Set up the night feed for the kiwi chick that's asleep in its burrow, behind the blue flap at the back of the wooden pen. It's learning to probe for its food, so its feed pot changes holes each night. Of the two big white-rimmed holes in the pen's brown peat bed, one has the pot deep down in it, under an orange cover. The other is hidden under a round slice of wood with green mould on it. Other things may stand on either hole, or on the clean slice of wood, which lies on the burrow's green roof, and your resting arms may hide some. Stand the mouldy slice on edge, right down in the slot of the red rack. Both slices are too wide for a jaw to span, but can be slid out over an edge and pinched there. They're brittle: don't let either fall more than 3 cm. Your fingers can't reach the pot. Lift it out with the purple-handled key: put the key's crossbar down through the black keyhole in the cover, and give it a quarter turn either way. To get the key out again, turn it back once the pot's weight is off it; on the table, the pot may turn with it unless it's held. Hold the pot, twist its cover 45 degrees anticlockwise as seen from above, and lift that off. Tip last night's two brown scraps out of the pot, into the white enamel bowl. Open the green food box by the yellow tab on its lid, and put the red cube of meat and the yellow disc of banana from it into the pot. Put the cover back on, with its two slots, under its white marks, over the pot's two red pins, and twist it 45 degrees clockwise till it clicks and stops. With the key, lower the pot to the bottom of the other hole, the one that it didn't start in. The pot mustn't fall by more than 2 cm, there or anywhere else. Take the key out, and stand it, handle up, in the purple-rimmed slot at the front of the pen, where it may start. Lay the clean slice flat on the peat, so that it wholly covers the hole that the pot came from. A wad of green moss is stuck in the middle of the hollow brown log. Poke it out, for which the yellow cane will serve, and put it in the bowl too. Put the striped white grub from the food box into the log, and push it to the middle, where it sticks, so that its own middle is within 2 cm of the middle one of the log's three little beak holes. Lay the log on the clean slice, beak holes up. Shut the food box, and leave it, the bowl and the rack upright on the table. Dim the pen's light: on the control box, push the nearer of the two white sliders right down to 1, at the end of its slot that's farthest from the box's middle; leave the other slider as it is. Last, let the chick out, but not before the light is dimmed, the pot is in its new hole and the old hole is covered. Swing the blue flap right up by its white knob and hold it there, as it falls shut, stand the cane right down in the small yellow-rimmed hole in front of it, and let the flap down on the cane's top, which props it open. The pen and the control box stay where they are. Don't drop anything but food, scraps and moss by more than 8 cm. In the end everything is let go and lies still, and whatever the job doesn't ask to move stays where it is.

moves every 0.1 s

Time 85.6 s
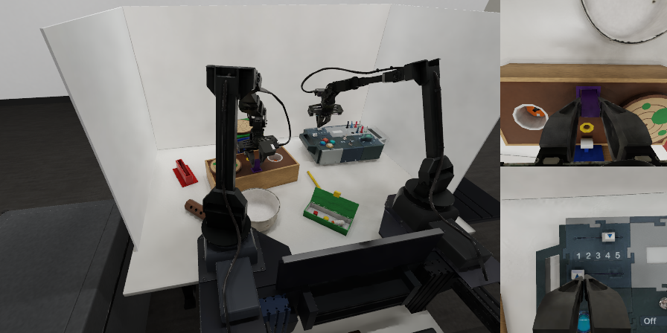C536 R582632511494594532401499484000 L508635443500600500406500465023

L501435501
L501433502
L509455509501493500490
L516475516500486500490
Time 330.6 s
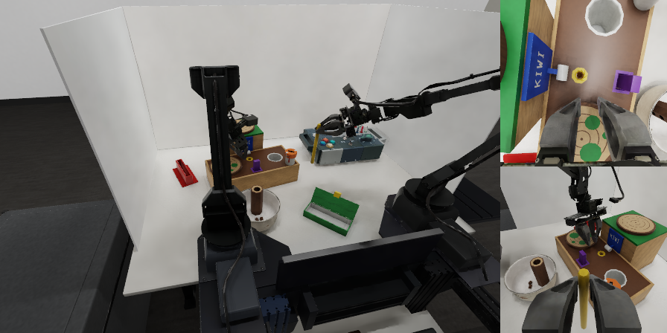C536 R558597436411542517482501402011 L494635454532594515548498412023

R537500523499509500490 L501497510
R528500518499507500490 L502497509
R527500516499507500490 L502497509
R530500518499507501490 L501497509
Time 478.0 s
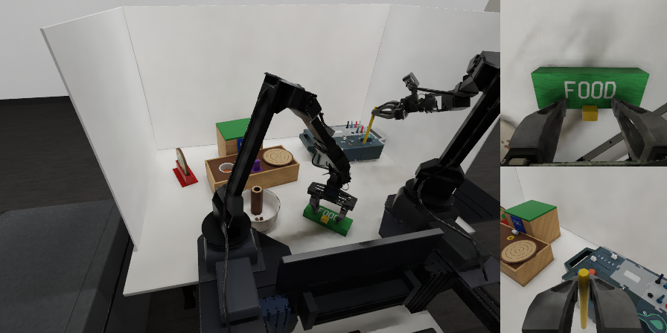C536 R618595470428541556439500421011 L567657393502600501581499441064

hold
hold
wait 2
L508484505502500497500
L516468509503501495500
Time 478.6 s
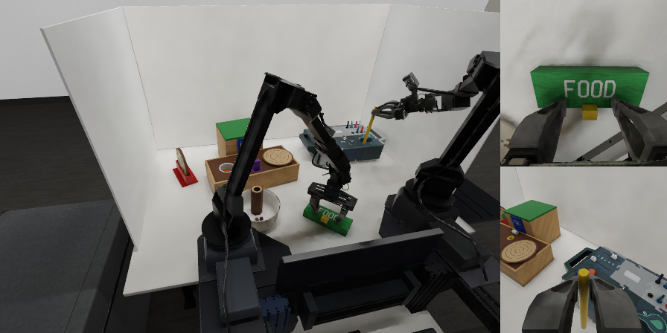C536 R618595470428541556439500421011 L567655393502600501581499441064

L516460509503500495500
L512460507502500496500
L498472498500496498500
L488482492498493499500
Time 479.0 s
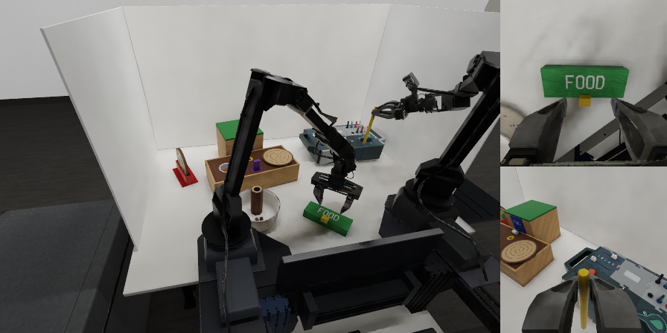C536 R618595470428541556439500421011 L567645393504600501583497444064

L481489487496490500500
L477492486495489500500
L472490486494485500500
L468486488493481499500
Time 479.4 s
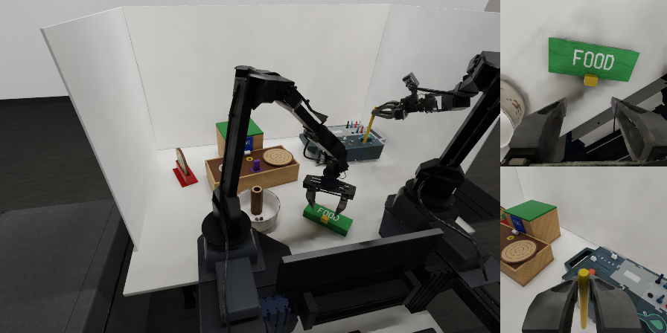C536 R618595470428541556439500421011 L560642387504600495590495456064

L464485493492478498500
L462486498492478498500
L461488504492478498500
L460489508492478499500
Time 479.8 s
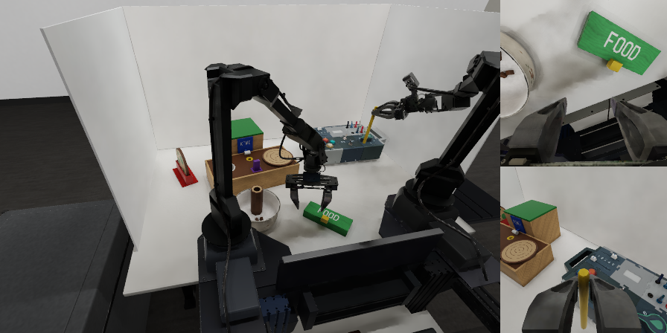C536 R618595470428541556439500421011 L547638386508599487598490481064

L472493507494485499500
L472493508494485499500
L467492507494483499500
L474494508495486499500
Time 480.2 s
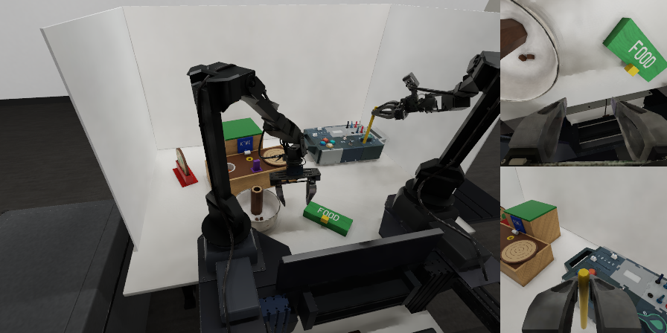C536 R618595470428541556439500421011 L536635389512598482599488502064

L472494508495486499500
L468493507493484498500
L473494507495486499500
L471493508495485499500
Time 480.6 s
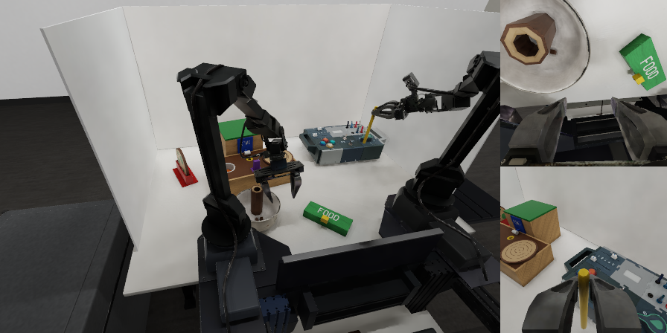C536 R618595470428541556439500421011 L527633392517596478597487520064

L468492507494484499500
L473494507494487499500
L471494507494486499500
L469493507493484498500
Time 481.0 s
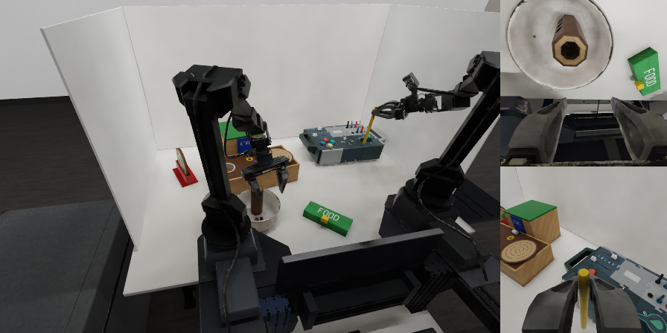C536 R618595470428541556439500421011 L517631394522594475592488537064

L474494506495486498500
L472493509495485499500
L470492510495485499500
L474493511496487499500
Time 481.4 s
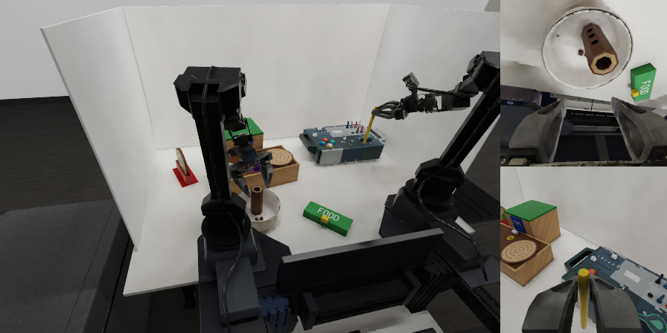C536 R618595470428541556439500421011 L507628396528592474583490555064

L477493516496485498500
L478494518495483498500
L483498525494479498500
L491502528494477498500
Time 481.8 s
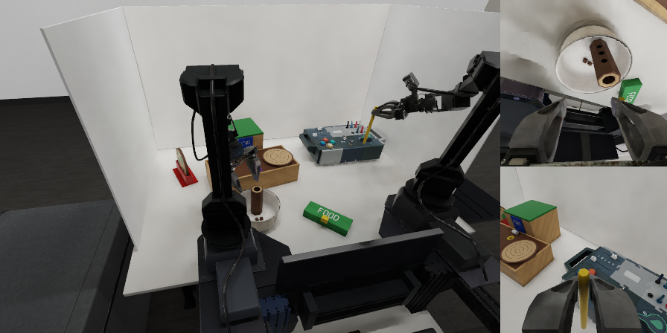C536 R618595470428541556439500421011 L501627402535590475570493571064

L503505527495481498500
L507507524496485498500
L509506521497489498500
L508505517498491499500
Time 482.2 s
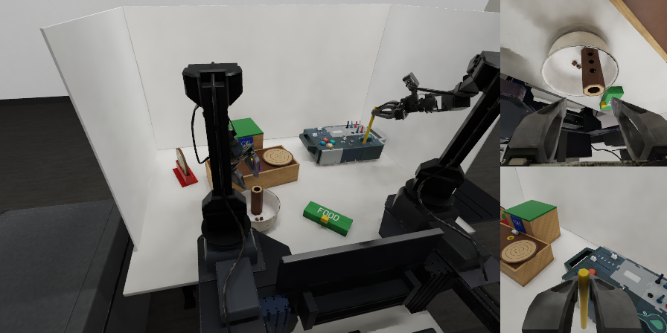C536 R618595470428541556439500421011 L503629408541588476556496583064

L507504514499493499500
L505502511500496499500
L502501507
L500500505
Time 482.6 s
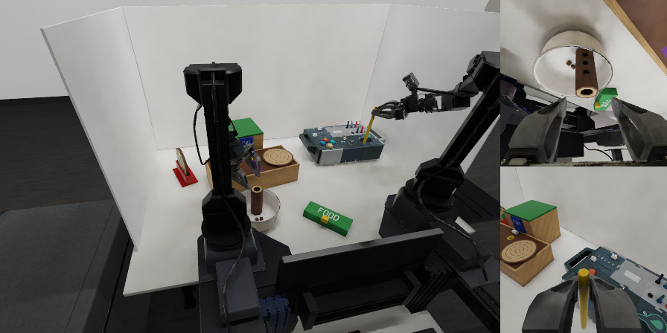C536 R618595470428541556439500421011 L504630410543587477552497586064

L500499505
L500499504
L500500501
L500502498499500500500
L501503496
L501504493497500500500
L501503492
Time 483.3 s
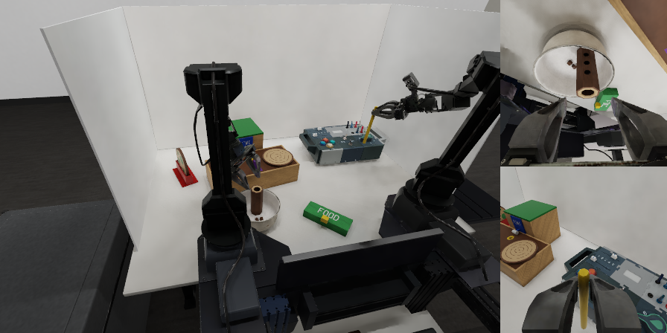C536 R618595470428541556439500421011 L504631410543587477552498586064

L500503494
L500502497
hold
hold
L502507498
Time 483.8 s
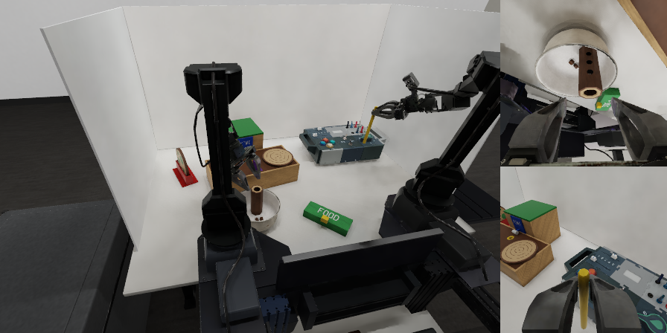C536 R618595470428541556439500421011 L504632409543587476551498586064

L505514497
L507519496
L508520496
L505514497
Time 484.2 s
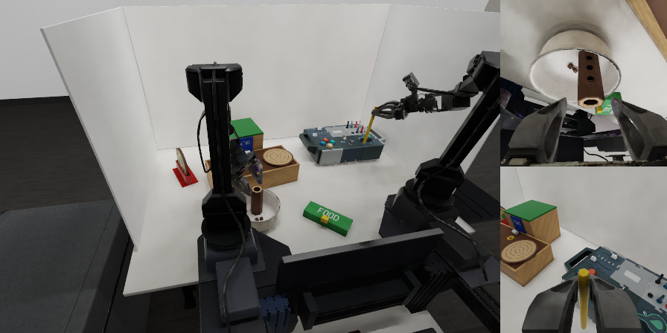C536 R618595470428541556439500421011 L506637408543587476551499586064

L505512497
L504512497
L505513497
L503509497
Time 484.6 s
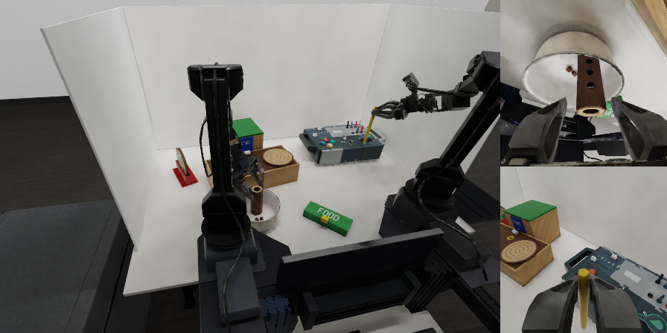C536 R618595470428541556439500421011 L508641407543587476551499586064

L503507498
L503507498
L503509497
L504509497
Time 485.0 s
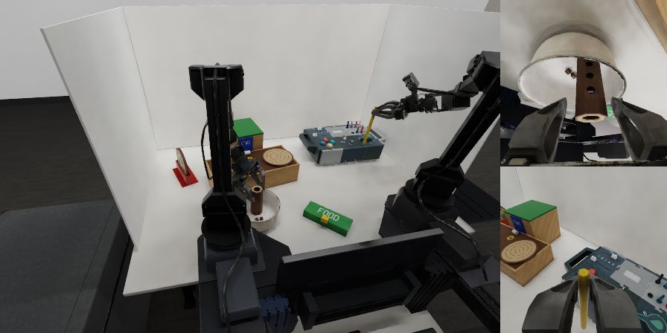C536 R618595470428541556439500421011 L509643407543587476551499586064

L503509497
L503506497
L501503498
L501502498
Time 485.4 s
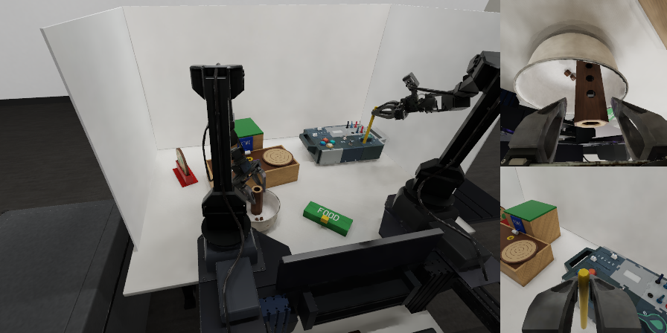C536 R618595470428541556439500421011 L509645407543587476551499586064

L500501498
L500501498
L500501498
hold
L500501498
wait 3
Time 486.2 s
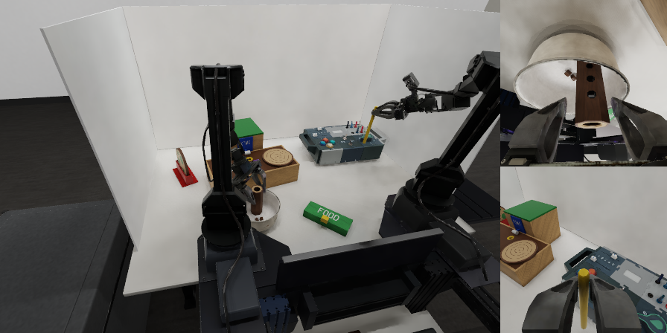C536 R618595470428541556439500421011 L509645407543587476551499586064

L500500500499499500460
L500500500500500500460
L500500500500500500460
L500500500500500500462
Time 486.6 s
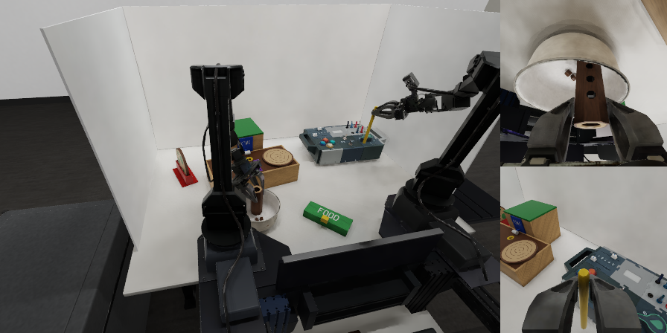C536 R618595470428541556439500421011 L510645406543587475551499586039

L500500500500500500462
L500500500500500500462
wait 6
L500490506502500500490
L500479511504500500490
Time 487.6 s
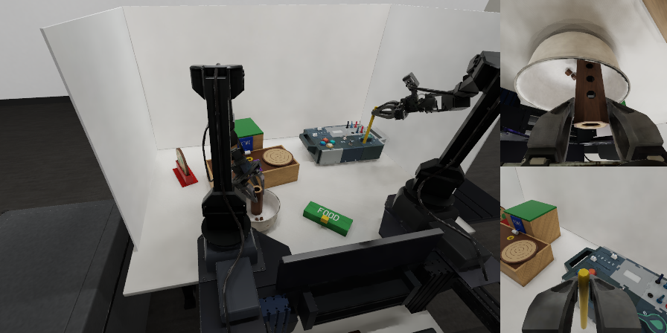C536 R618595470428541556439500421011 L510644406543587475552499586039

L500472513505499500490
L499471514505499500490
L499465510503500500490
L499458508
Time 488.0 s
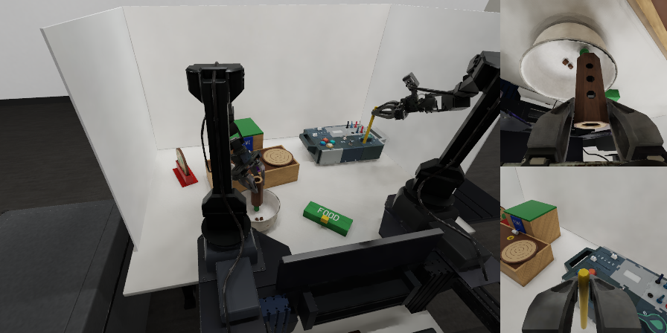C536 R618595470428541556439500421011 L510634408543587478552496586039

L499453506
L499453506
L499468505
L499483506
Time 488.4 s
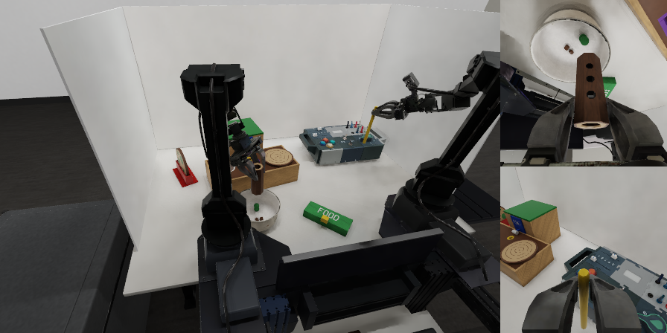C536 R618595470428541556439500421011 L510622408543587477552496585039

L499492506
L499494506
L500496504501499500490
L500499501500499500490
L500500499499499500490
L500502497498499500490
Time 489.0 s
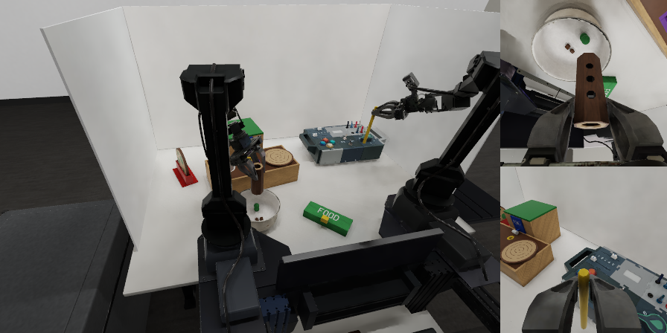C536 R618595470428541556439500421011 L510622408543587477552497585039

L500503495
L500503495498499500490
L500501498
hold
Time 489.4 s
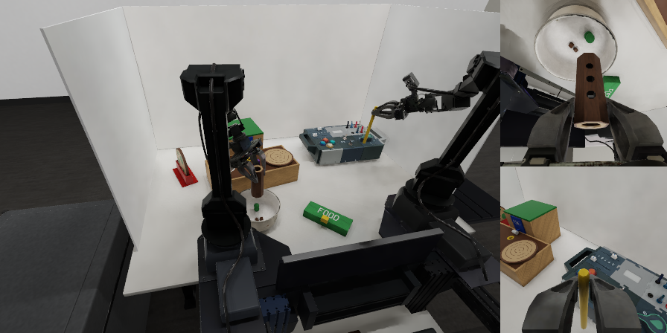C536 R618595470428541556439500421011 L510623406543587475552499585039

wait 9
L499499502
hold
L504491511506502506490
L508482520512504511490
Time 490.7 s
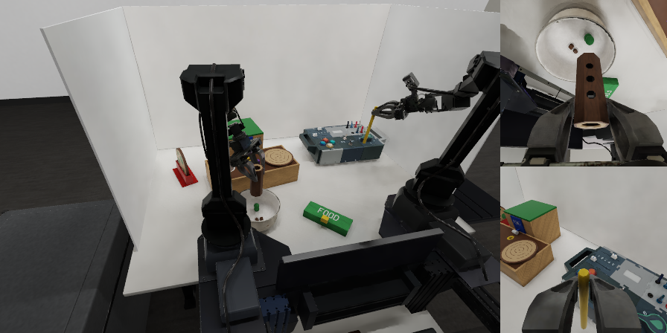C536 R618595470428541556439500421011 L510622408540589477551499586039

L513474526517508513490
L514472527518509514490
L512472528518509514490
L512472529518508514490
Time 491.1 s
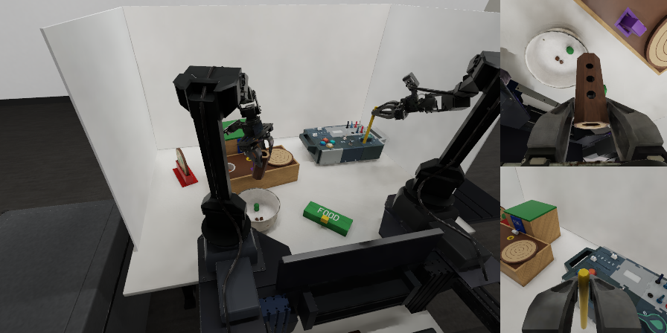C536 R618595470428541556439500421011 L514613416523597492558492581039

L512475529519508515490
L513477528519509515490
L513482528519509515490
L512485528519509515490
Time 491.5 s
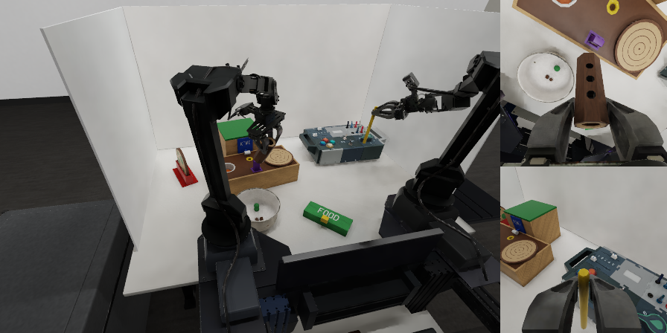C536 R618595470428541556439500421011 L518607425506599511566488574039

L512491529519509515490
L512495529519509515490
L513501528518509515490
L513505528518509515490
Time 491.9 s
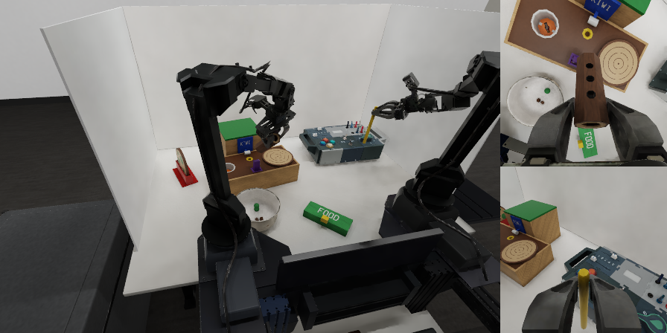C536 R618595470428541556439500421011 L521608434490595530573486567039

L513510527518509515490
L513513527519510515490
L512521525518510516490
L512525523517510517490
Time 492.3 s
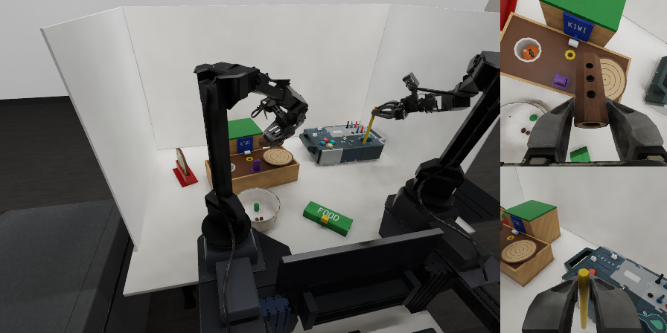C536 R618595470428541556439500421011 L525614443477583550579486559039

L511526522517511517490
L512526522517511517490
L512524521516511516490
L511520518514510514490
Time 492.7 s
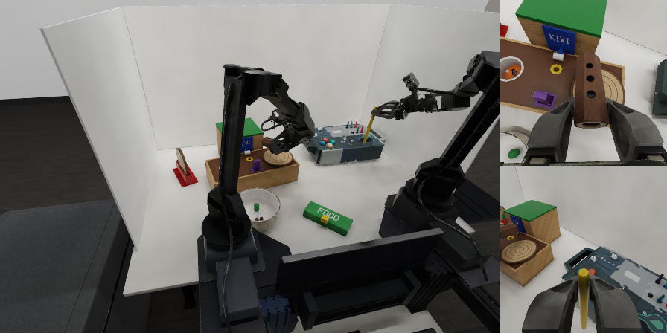C536 R618595470428541556439500421011 L529624451469568567586489551039

L509516514512508512490
L506508508507506509490
L506505507506505508490
L505504506506505507490
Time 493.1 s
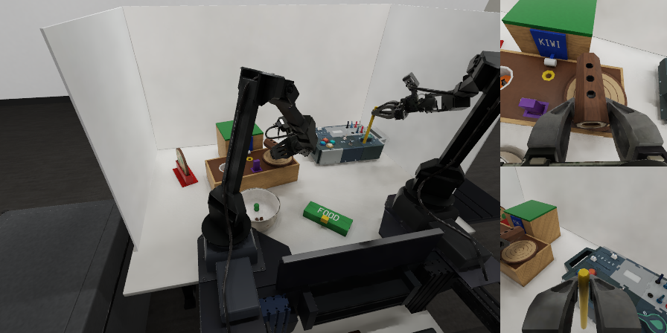C536 R618595470428541556439500421011 L530629454466559573588494546039

L507503507506505506490
L507501507506505505490
L507500506506504505490
L507499506506504504490
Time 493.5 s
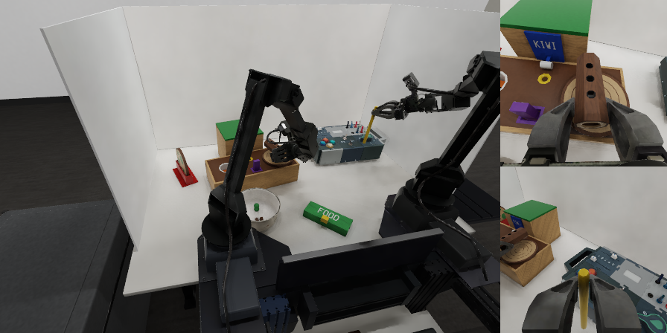C536 R618595470428541556439500421011 L530632456465553577590496544039

L509499506505504504490
L508499506505503504490
L507496505504503503490
L507494503503503501490
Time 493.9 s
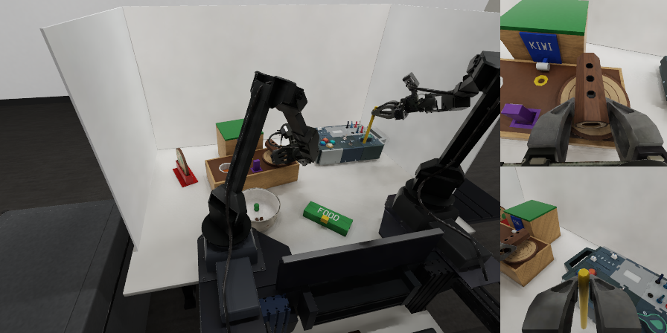C536 R618595470428541556439500421011 L531634457464550579590498543039

L506493502502502500490
L506493501502502500490
L506493501502502501490
L506493501502502501490
L506493501502502501490
L506493502
L506493501
L506493501
L505493501
L505493501
L505493501
L506493501
L505497501
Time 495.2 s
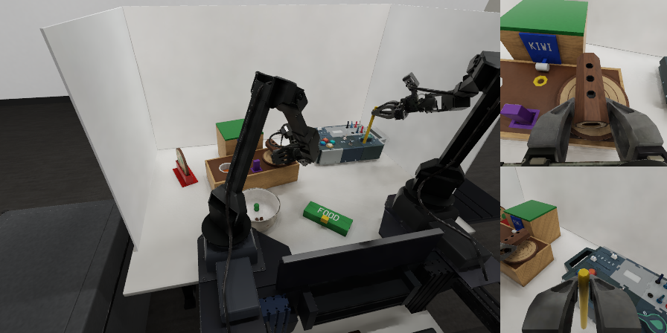C536 R618595470428541556439500421011 L531634457464550579590498543039

L505501502
L505502502
L506502502
L506500502501503500490
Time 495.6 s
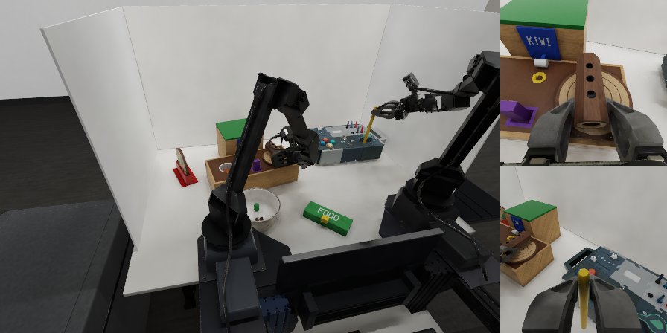C536 R618595470428541556439500421011 L531637457464550579590499543039

L507500502501503500490
L506501502
L505501502
L505499502
